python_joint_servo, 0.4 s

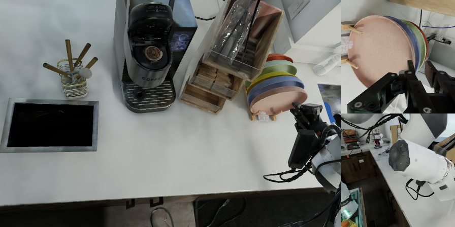R joints 0 6 -42 -121 91 144 -34, 567 -402 247, 85 -5 -52, 51 21 83, 23. Camera 300 201 864, 36 -27 -89, -10 -96 25
arm.servo_j([-0.007, 0.111, -0.736, -2.104, 1.594, 2.515, -0.597])
arm.gripper.move(0.023)

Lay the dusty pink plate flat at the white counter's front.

arm.servo_j([-0.006, 0.254, -0.722, -1.998, 1.776, 2.550, -0.662])
